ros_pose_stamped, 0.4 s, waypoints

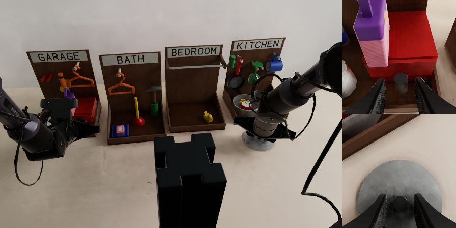R 391 -317 24, 43 -22 -87, -47 -88 0, 28. L 449 235 52, 86 0 -51, 1 -100 0, 31. Camera -132 -8 579, 76 -5 -65, -7 -100 0
right_pose: {position: {x: 0.3909, y: -0.3171, z: 0.0240}, orientation: {x: 0.940, y: -0.233, z: 0.243, w: 0.059}}
right_gripper: {position: 0.0281}
left_pose: {position: {x: 0.4487, y: 0.2354, z: 0.0522}, orientation: {x: -0.869, y: -0.002, z: -0.495, w: 0.002}}
left_gripper: {position: 0.0314}

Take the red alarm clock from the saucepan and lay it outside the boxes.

right_pose: {position: {x: 0.3865, y: -0.3183, z: 0.0375}, orientation: {x: 0.938, y: -0.236, z: 0.244, w: 0.064}}
right_gripper: {position: 0.0304}
left_pose: {position: {x: 0.4251, y: 0.2338, z: 0.0692}, orientation: {x: -0.867, y: -0.003, z: -0.499, w: 0.001}}
left_gripper: {position: 0.0315}
